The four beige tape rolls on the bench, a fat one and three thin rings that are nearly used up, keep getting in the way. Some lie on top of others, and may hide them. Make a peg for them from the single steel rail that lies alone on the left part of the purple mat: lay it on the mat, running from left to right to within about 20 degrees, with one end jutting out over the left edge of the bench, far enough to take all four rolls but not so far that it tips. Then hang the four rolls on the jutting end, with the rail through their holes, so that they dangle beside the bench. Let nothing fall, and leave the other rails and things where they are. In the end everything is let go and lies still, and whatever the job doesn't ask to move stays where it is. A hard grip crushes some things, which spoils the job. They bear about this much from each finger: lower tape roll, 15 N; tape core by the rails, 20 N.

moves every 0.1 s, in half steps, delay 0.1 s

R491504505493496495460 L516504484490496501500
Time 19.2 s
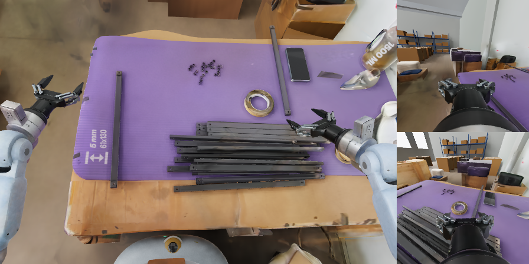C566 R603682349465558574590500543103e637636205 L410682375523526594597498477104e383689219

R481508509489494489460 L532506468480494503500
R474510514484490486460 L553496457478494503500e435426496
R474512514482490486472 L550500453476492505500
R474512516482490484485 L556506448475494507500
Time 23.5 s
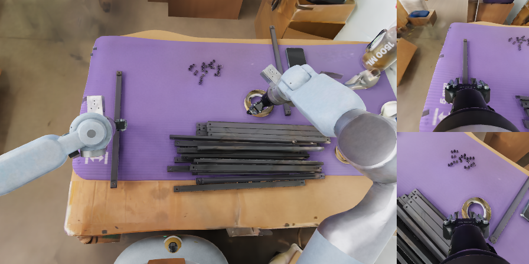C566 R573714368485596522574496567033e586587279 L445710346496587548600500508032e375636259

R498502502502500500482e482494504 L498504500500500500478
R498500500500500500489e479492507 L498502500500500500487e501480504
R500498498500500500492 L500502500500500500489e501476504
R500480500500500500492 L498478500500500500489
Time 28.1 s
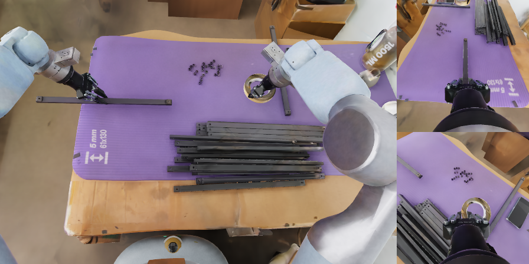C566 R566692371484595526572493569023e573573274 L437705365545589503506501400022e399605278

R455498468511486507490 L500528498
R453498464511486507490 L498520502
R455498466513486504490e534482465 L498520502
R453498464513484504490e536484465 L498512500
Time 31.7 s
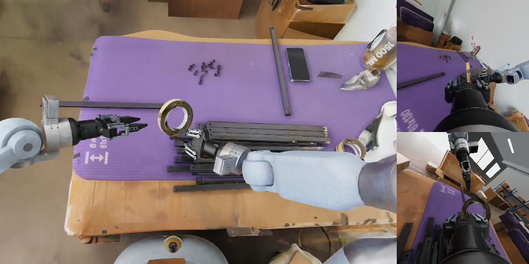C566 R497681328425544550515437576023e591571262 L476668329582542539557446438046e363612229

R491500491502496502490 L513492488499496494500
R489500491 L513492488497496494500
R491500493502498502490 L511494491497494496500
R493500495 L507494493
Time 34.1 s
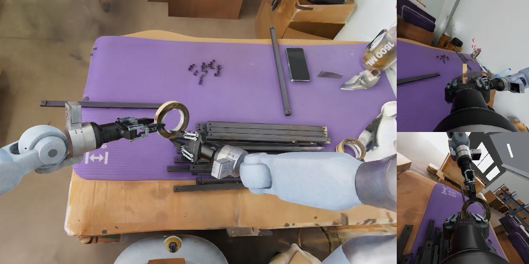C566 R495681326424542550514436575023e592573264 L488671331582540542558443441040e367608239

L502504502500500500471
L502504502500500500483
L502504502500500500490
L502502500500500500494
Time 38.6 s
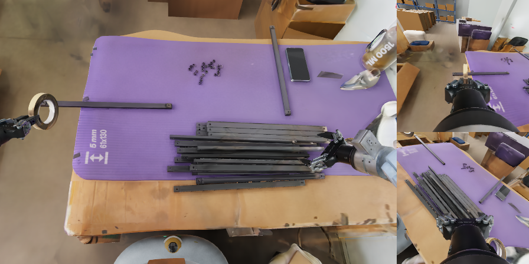C566 R608682319475586545567482572102e600559222 L389680338512565575599492490017e360634193

R579504500487516496500 L428510507500486512500
R579504502489516495500e514512514 L429514509502486512500
R579504500487516496500e516516514 L433524515501486510500
R577504500487516496500 L442532520499488510500e496478519
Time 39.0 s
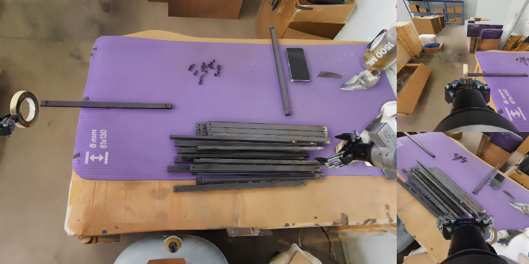C566 R623683318482590538574487566102e602560227 L375683340499564577600501500017e359634194

R577502504489516495500 L457544528499490510500e494476533
R577502502489516495500 L470554532499492508500
R577502502489514495500 L488558534499494504500
R577502500489514495500 L499560536
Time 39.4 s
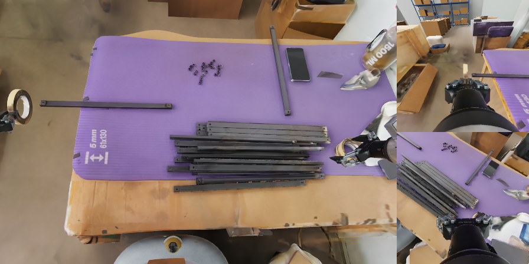C566 R638684319488594532580490559102e604564232 L369692347491563577600506506017e359630201

R579504500489516495500 L510556533
R575502502489514495500 L512548527
R549500502494508497500 L506528515
R543500502496508499500e515518510 L499512504
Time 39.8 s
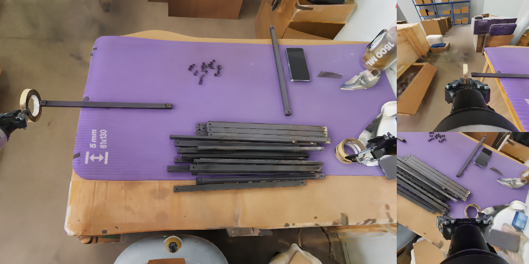C566 R650685319493596527584492553102e606568238 L372701353492564576600506506017e358629210

R542502498494510499500e515520510 L494502499
R544502500494508497500
R533498502496506499500
R528500498498506498500
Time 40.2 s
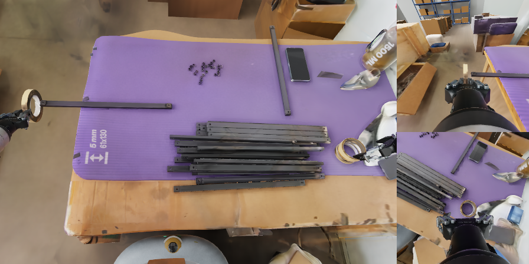C566 R657685319494597523587493549102e608571241 L372701353491564576600506506017e358629210

R526502499498504498500
R522502499496504499500
R520500499496504499500
R518500500
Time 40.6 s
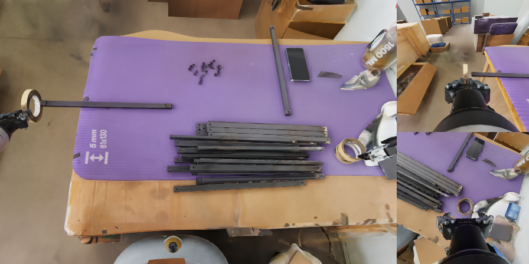C566 R661685319496598521588494548102e609573243 L371701353491564576600506506017e358629210

R520500497498504498500
R518502498498506498500
R512500498
R506500499
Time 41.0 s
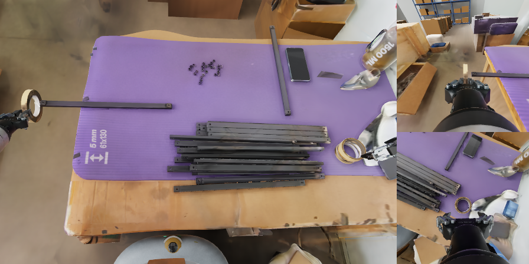C566 R664685319497598520589493546102e609574244 L371701353491564576600506506017e358629210

R504500497
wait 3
R499508504498490500500 L521496503501500504500
R493514511496478503500 L539492507
R490518519494470503500 L568498509
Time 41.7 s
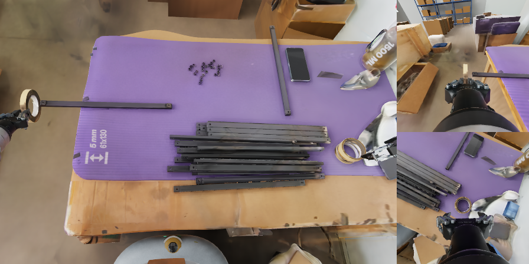C566 R663687319494598518585495553102e610576246 L374701353489564576599508508017e358629212

R493516523494468501500 L570500507
R491518523496468499500 L571504505
R493522521496468501500 L571506505
R492534517496472501500 L571508503
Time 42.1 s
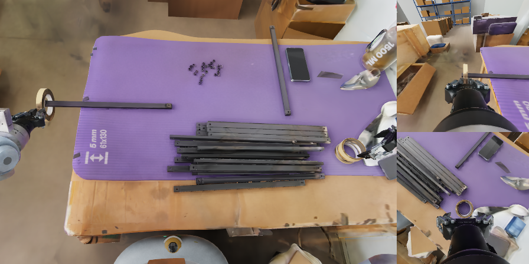C566 R660691323489599513570499572102e611582253 L386701355489563576599508508017e359628218

R500542514496476499500 L571508503
R501544506498486500500 L571508503
R506542501 L571506505
R506536497 L561510502
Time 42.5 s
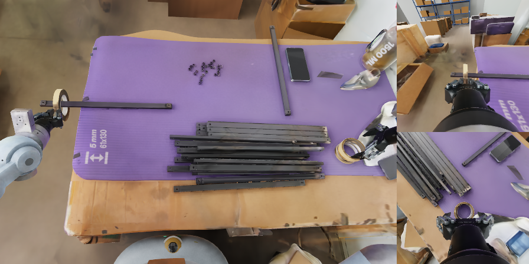C566 R660700325488599510562500579102e612588258 L399703355489564576599508508017e360628225

R502530500 L551512501
R500518500500500500490 L530518500
R500508500500500500490 L518522500e504516512
R500504502500500500484 L504518499498502502514e501514504
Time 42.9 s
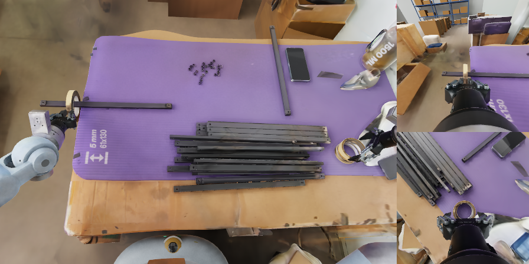C566 R661704325488599510562500579095e613591258 L406706356490564577599508507017e361629230

R500504500500500500488 L502510500498500500511
R500500500500500500493 L502498502500500500507
hold
R496484503 L504486487
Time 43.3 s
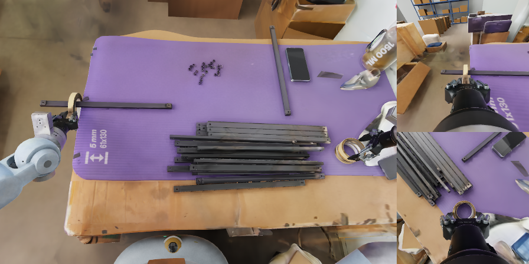C566 R661704325488599510562500579087e613590258 L406707355489564576599508507027e361630229

R495468505 L505476475
R487456512 L508466467
R482456516 L511464464
R476462517e493482493 L512464466
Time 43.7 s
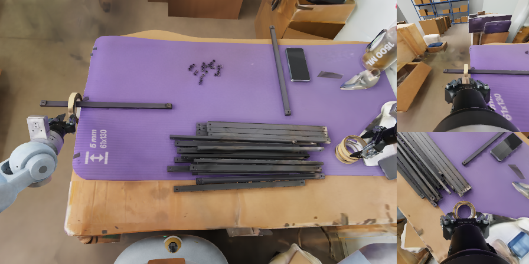C566 R658697326488599510562500579087e612588258 L406702349489564576599509507027e360629225

R476470517e493484495 L512468468
R483484512 L508480483
R493494505 L507492495
L504498499
